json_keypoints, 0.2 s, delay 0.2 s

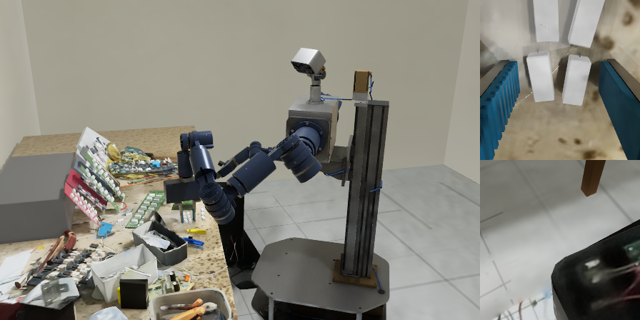R 648 -414 -162, 76 -1 -65, 0 -100 1, 92. L 473 418 14, 0 -1 -100, -81 -58 1, 40. Base. Head 53 43. Camera -161 1953 851, 25 -90 -34, -96 -27 0
{"right": {"points": [556.9, -412.4, -83.9, 648.4, -357.8, -162.4, 648.0, -469.6, -161.0]}, "left": {"points": [472.7, 419.3, 133.9, 448.3, 400.7, 14.1, 496.8, 435.2, 13.7]}, "base": [0.0, 0.0, 0.000], "head": [0.925, 0.750]}

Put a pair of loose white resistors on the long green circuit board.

{"right": {"points": [556.8, -412.6, -84.1, 648.4, -358.4, -162.4, 648.0, -469.2, -161.1]}, "left": {"points": [472.7, 417.9, 132.2, 463.1, 411.0, 12.2, 482.1, 424.5, 12.1]}}
